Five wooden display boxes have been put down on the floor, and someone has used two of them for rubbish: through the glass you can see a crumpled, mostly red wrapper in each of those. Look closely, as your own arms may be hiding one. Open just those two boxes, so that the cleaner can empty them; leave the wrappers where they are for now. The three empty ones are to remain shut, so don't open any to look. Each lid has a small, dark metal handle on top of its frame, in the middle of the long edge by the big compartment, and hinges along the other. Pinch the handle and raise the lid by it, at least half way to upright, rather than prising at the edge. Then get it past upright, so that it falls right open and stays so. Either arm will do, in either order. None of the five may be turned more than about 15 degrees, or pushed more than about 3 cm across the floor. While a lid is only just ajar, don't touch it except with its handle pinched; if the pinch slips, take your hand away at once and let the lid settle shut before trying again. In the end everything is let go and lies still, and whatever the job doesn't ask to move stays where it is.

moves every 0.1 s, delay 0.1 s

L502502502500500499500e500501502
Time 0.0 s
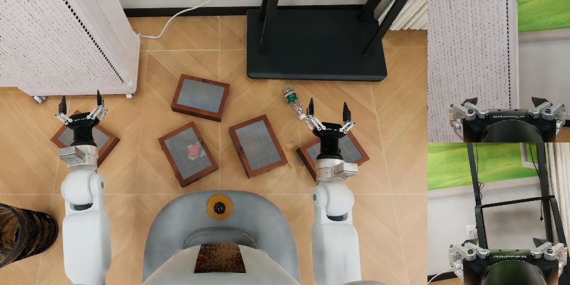C574 R583674339512497599599512488102e570680173 L390674346479505598598504521102e420681182

L509509508500500495500e501502506
L520519517500500489500e501505513
L533529524499501484500e503507520
L547539530497502481500e504508526
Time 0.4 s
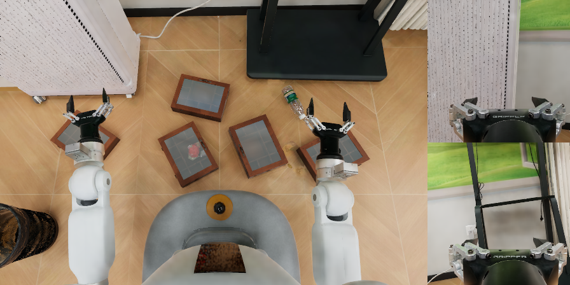C574 R583674339512497599599512488102e570680173 L395679350479507597597494522102e420682185

L559548534495502478500e504509533
L573557535492502477500e504509538
L586564532488503477500e505508542
L597569526484504479500e505506546
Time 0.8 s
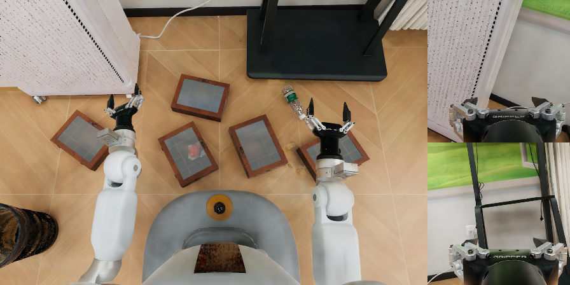C574 R583674339512497599599512488102e570680173 L419700362484523596591465523102e422685198

L603573517481505482500e505503549
L605575505478506486500e505501550
L599577490476506490500e505498550
L588574478475506495500e505495550
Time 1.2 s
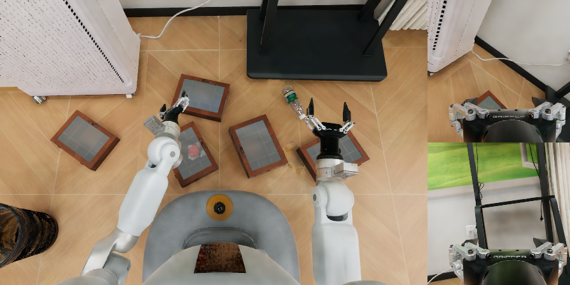C574 R583674339512497599599512488102e570680173 L464735364500556583580451533102e424685219

L572572467474506501500e505492549
L552565462475505506500e505490547
L531558459477504509500e505488544
L512549460480503512500e504487539
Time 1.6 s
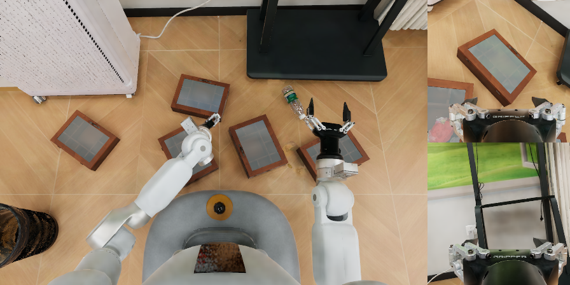C574 R583674339512497599599512488102e570680173 L486763347501582557584469544102e426682237

L497540464482503513500e503486535
L489530470485502513500e503487530
L482521478489501512500e503489524
L485514485492500509500e502491517
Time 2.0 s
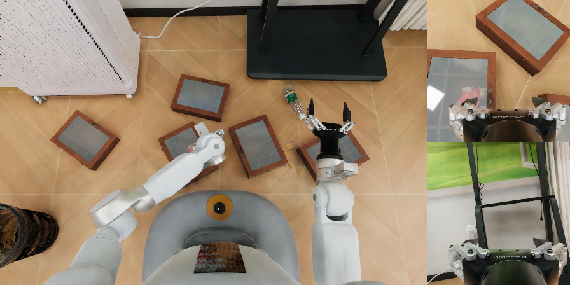C574 R583674339512497599599512488102e570680173 L483775334488592538588492547102e427678248

L489507492495500505500e501494511
L496502499e501497505
hold
hold
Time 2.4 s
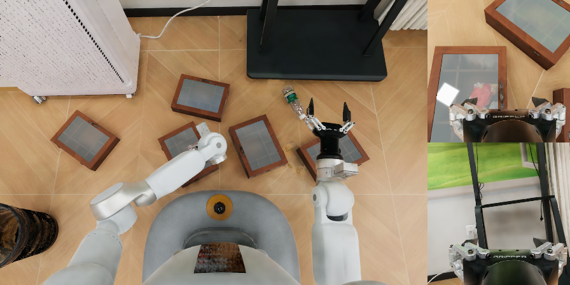C574 R583674339512497599599512488102e570680173 L480778331482593533588500547102e428676252

hold
hold
L498505501501500501460
L496511503501500501460
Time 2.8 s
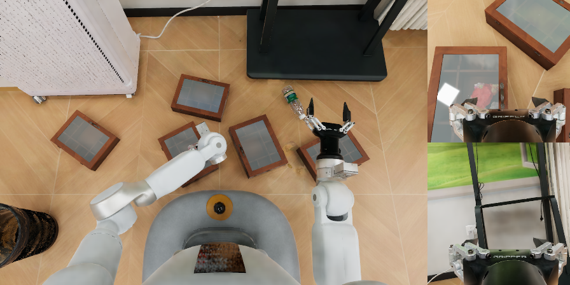C574 R583674339512497599599512488102e570680173 L479778331482593533588500547093e428676252

L496516502500500500460
L496517502500500500460
L496513501500500501460
L498511500500500501471e503497506
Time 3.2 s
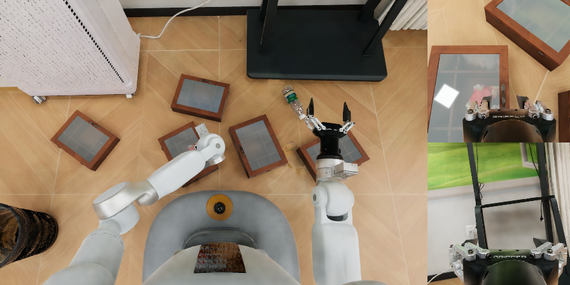C574 R583674339512497599599512488102e570680173 L478783332482592534588500547041e429676252

L499509501500500500486e502497507
L498508503
L499507502
L500507500
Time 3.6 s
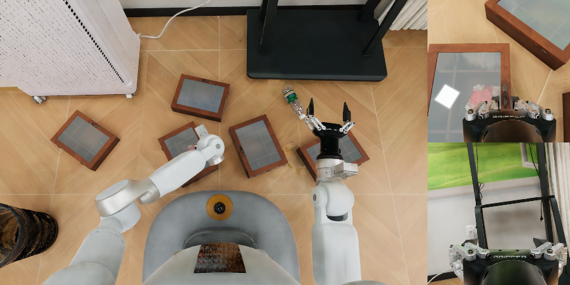C574 R583674339512497599599512488102e570680173 L477788333482592533588501547020e431675254

L501507500
L501505500500500500490
L500504500500500500490
L500502500500500500483
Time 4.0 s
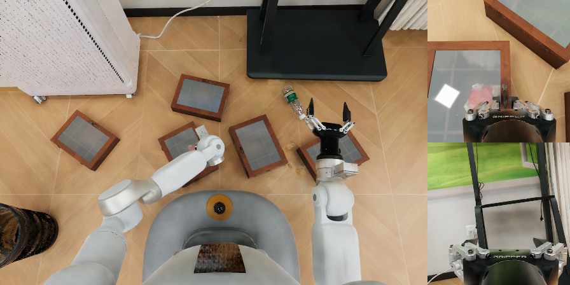C574 R583674339512497599599512488102e570680173 L477789333482593533588501547015e432675254

L501501500500500500488e499497504
L500500500500500500495e499497504
L500500500500500500494
L500500500500500500494
